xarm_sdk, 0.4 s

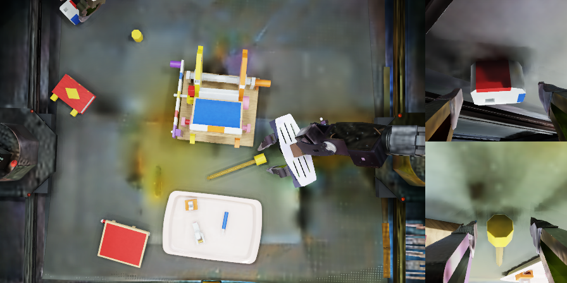R -7 -122 19, -16 41 -90, -93 -36 1, 43. L 343 337 30, -34 35 -87, -73 -69 1, 62. Camera -6 -4 846, 4 1 -100, 1 -100 -1
right.set_servo_cartesian([-7.4, -122.1, 19.1, 179.6, 25.9, -69.0])
right.set_gripper_position(586)
left.set_servo_cartesian([342.6, 336.6, 30.1, 179.6, 29.6, -46.7])
left.set_gripper_position(840)

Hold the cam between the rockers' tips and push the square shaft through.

right.set_servo_cartesian([-8.7, -114.1, 16.0, 179.8, 26.8, -69.1])
right.set_gripper_position(596)
left.set_servo_cartesian([336.3, 343.5, 17.6, 179.6, 30.3, -46.1])
left.set_gripper_position(849)
